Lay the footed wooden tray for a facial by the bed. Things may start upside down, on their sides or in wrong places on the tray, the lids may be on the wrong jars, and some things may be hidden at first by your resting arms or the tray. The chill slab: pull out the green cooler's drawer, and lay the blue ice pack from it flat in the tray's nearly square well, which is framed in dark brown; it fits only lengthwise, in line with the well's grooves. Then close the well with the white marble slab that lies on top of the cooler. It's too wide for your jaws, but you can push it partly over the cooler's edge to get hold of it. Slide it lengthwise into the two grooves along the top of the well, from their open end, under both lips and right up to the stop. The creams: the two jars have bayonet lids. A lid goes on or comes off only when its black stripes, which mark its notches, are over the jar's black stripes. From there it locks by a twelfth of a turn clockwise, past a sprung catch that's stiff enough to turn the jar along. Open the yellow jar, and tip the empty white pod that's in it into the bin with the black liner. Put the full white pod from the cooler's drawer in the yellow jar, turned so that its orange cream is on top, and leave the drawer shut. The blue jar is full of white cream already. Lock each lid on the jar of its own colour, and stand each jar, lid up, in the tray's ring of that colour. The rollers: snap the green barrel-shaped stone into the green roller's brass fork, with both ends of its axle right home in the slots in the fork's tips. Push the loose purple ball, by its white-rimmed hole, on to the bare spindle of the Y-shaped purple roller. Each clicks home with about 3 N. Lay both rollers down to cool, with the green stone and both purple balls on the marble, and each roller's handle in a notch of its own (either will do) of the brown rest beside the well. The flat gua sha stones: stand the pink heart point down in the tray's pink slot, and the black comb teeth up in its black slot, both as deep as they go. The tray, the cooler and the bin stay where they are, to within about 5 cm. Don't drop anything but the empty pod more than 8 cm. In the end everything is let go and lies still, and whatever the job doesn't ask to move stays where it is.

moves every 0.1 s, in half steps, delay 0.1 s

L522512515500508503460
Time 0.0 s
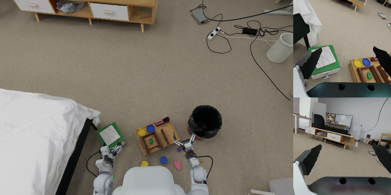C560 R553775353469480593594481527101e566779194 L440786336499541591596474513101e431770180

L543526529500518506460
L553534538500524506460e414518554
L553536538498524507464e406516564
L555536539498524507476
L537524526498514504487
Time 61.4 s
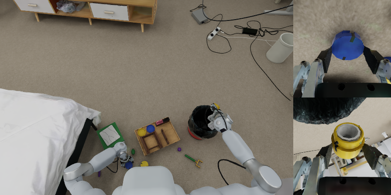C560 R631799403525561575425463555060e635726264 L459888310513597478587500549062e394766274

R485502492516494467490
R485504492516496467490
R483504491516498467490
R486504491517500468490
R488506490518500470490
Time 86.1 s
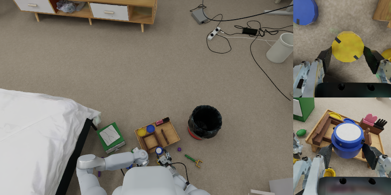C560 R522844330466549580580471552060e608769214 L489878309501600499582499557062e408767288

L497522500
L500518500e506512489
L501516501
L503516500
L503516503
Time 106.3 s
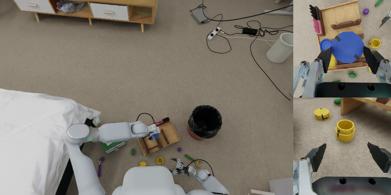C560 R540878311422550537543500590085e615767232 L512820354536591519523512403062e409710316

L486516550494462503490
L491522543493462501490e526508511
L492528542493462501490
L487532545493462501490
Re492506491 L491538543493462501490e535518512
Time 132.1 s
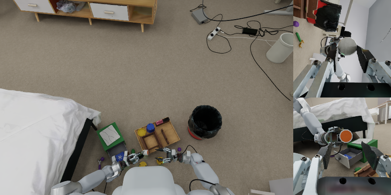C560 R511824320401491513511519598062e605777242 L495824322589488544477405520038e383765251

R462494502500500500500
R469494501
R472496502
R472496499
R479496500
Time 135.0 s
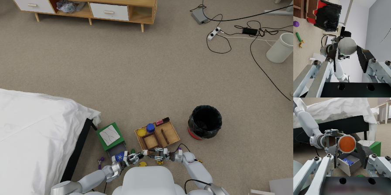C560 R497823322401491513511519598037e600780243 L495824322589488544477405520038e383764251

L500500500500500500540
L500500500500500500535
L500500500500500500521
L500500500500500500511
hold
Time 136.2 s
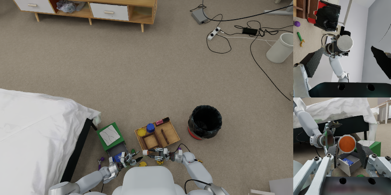C560 R497823322401491513511519598037e600780243 L488824320589488544477405520095e381762250

L449514476495500510500
L439518475495500513500
R506510500502498490490 L459520488493500522500
R513518499502496482490 L472524499491500532500
R523524498504494472490 L473518509493498536500
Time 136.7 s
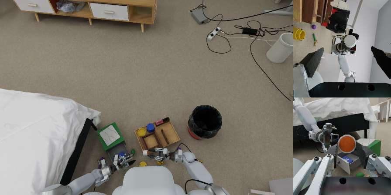C560 R498825322401496512511518598037e602779243 L476830316590504544492403525095e374753247

R524530497504494466490 L474516513493498536500
R524528497505492463490 L477514510491500535500
R522528494503492465490 L477514510491500535500
R521524497504492466490 L475514512494500535500
R523528495505490463490 L475514512494500535500
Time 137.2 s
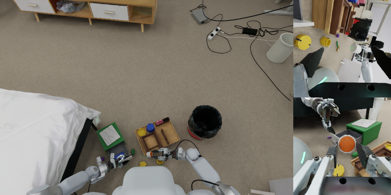C560 R505834321404527507511512599037e611772244 L468838318582539543526409533095e367739245

R523528498505490463490 L475516512491498535500
R523526498506492465490 L478514512491498535500
R521528497506492465490 L478514512493500536500
R522528494503492465490 L478514512493500536500
R521526497503492465490 L475516512491500535500
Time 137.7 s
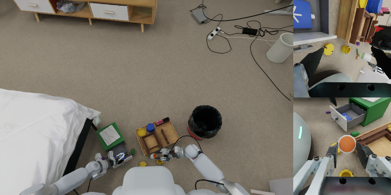C560 R511843320416555502507507600037e617766247 L460845320564565540552424540095e365733245

R523526498505490463490 L477516510491500535500e504514504
R521526497506490465490 L478516515493500536500e508524509
R521528497504490466490 L483516511493500534500
R522530494503492465490 L481520509493500534500
R521528497503492465490 L477520513493500536500
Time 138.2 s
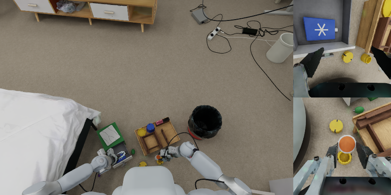C560 R519852319439579499502503600037e618764253 L451851322537587533574450546095e366736248

R516532494504490466490 L480520510493500536500
R519536497504490466490 L480520510491500535500
R506522495501494480490 L491512505495500521500
R499520499500498494490 L491508508497500514500
R503528500 L484512504496500517500
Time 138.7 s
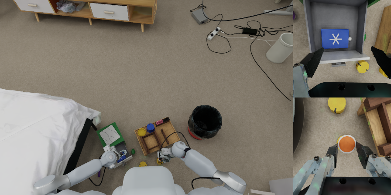C560 R524860318464593498496500600037e615765261 L445856324510596528585477548095e371745256

R504530499500498497490 L491510505498500515500
R502526496 L494510503497500511500
R499520499 L494508503497500508500e514520506
R501514501 L494506503498500507500e511518503
R501508499 L493508501498498510500
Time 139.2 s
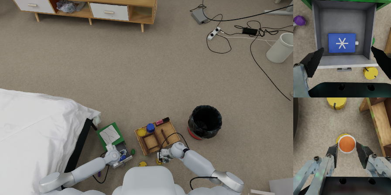C560 R524866318466594498495500600037e613767261 L441858325497597525587490549095e375750260

R499504499 L490510501497498514500
Re493510493 L494510503497500514500
Re492510491 L494508503498500510500
L499504501
L499502501
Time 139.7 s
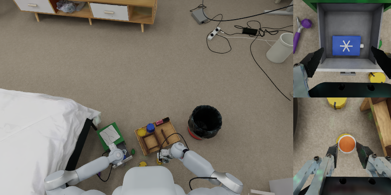C560 R524867318466594498495500600037e612768260 L439860325488597523587499549095e378754263

hold
hold
hold
hold
hold
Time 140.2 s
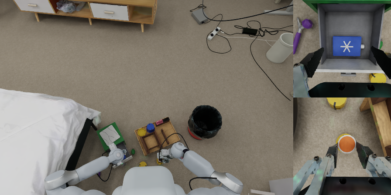C560 R524867318466594498495500600037e612768260 L439861326487597522587500549095e379754264

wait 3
R501508499 L500528506
R501516499 L498558513
R503514500 L495550507
R500514500 L493544498
R500518500 L497544500
R500514497 L497534494
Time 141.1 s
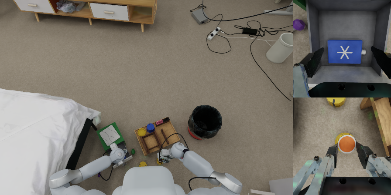C560 R525870318465594498495500600037e611769260 L439870328488597523587499549095e382758265

R502514496 L495530494
R499514499 L499528499
R499516496e488514492 L497530494
R499510496e489512491 L499518496
R499510499 L499508496
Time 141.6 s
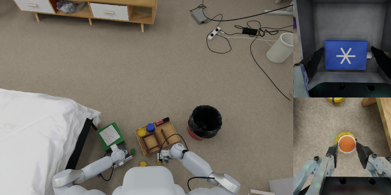C560 R525873318466594498495500600037e610771259 L439877328488597523587500549095e384761265

R500514503 L500504497
R500514500
R500514500
R499516499
R500516497
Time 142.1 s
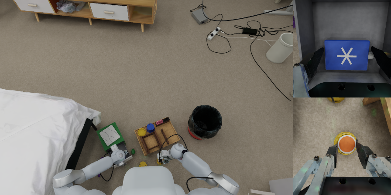C560 R525875318465594498495500600037e608772259 L439878328487597522587500550095e385761265

R500510497
R500504497
hold
hold
R499502499500500497540 L500500500500500500460
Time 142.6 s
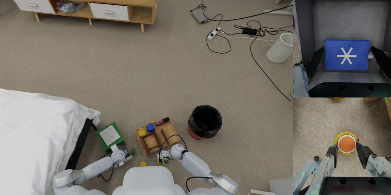C560 R525877318466594498495500600037e608773258 L439878328487597522587500549095e385761265

R499502499500500497540 L500500500500500500460
R497498500500500500540 L500500500500500500460
R500498503500500500525 L500500500500500500460
R501498501500500500511 L500500500500500500460
R501500501500500500505
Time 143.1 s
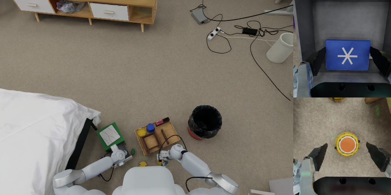C560 R524878318466594498495500600080e607773259 L439878328487597523587500549086e385761265

hold
hold
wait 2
R508476500 L499488501
R517450501500502503500 L499474501
R520464504504508516500 L498464504
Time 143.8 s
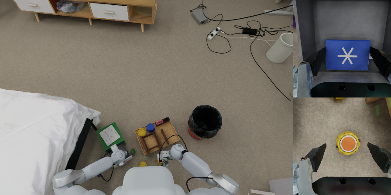C560 R525876317466594497495501600085e608772259 L439878327487597522587500549086e384761265

R520494498504512529500 L501458510
R528520486501514531500 L501450510
R532524490501516531500 L501444510
R530526491501516531500 L502448511
R533528492503516530500 L504454510
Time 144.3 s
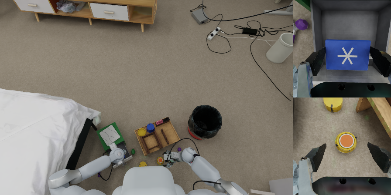C560 R529873317442581505505497600085e615768248 L438867328487597522587501550086e381757265

R531526493503516530500 L502460509
R529526490500514527500 L502464509
R520520492499510517500 L501476507
R517518495499508514500 L501486504
R511512498502508517500 L498494504
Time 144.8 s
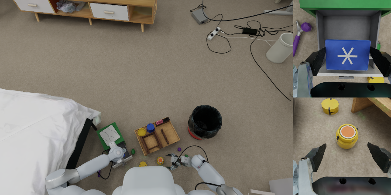C560 R534877316426566513516498599085e614769242 L439860329487597522587500549086e379754265

R516518494501510516500 L498494504
R515516492498508513500 L498494504
R513514494499506514500 L498494504
R511512498501508516500 L500496503
R511512501501506510500
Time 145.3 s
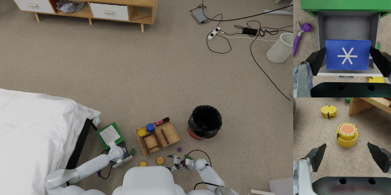C560 R536879315417553519522499598085e610773241 L439859329487597522587500549086e379754265

R508508500
R504502504
hold
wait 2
L514488506500510500490
L528476513500520500490
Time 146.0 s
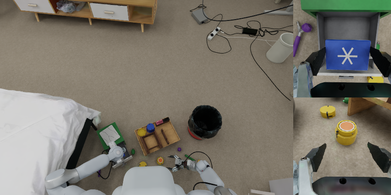C560 R537880315416550521524500597085e608774241 L439859329488597522588500548086e379754265

L546462521500528500490
L557456521500534500490
L563458524501538499490
L560464524501538499490
L560472524501538499490
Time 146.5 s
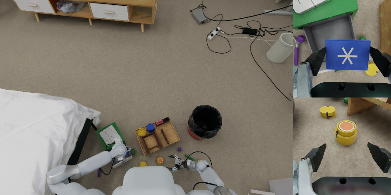C560 R537880315416550521524500597085e608774241 L450850334494597524597500522086e381752271

L560476527503538497490
L560480524501538499490
L557484524503538500490
L557488527503538500490
L554492524500536500490e522478553
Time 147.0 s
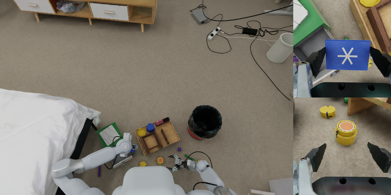C560 R537880315416550521524500597085e608774241 L466844339504596526599499487086e385751280

L555496525500536500490e525470561
L552498528501538501490
L551502526501536501490
L553506525501536501490
L553510525501536501490e540430583
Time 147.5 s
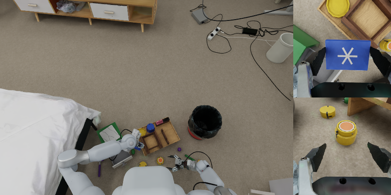C560 R537880315416550521524500597085e608774241 L481843345513596523589498455086e392746292

L548512529501538501490
L545516532503538503490
L544520530503536503490
L547526528501536501490
L543528529501534501490e567464550
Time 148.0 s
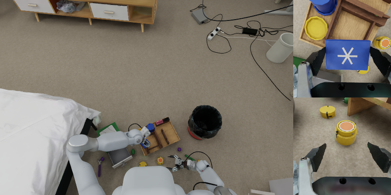C560 R537880315416550521524500597085e608774241 L496846350522596518569498427086e404733309

L522520521503520503490e551464538
L515520519503516503490
L519524515501520501490
L525524515501518501490e554478527
L518518516501514501490e554470527
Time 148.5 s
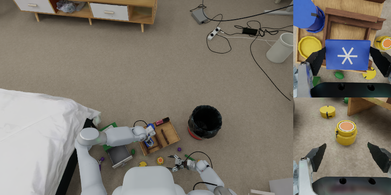C560 R537880315416550521524500597085e608774241 L504852354525596514552498415086e416727317

L506512513501510501490
L502512511501506501490
L507512507501506501490e533484513
L513510505501508501490e538480514
L507510507501510501490
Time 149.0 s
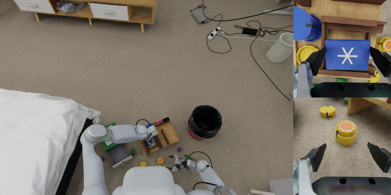C560 R537880315416550521524500597085e608774241 L507854356526596512546499411086e425723321

L505510512501508501490
L508512509501506501490
L507508505
L500506500e511496503
L499504499e508494503
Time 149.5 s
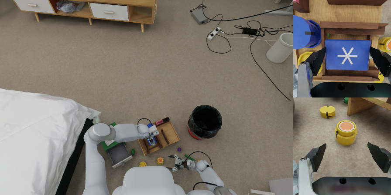C560 R537880315416550521524500597085e608774241 L509856357526596511541500409086e430722322

hold
hold
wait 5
L500514500499500501490
L499526499498500504490
L497526497
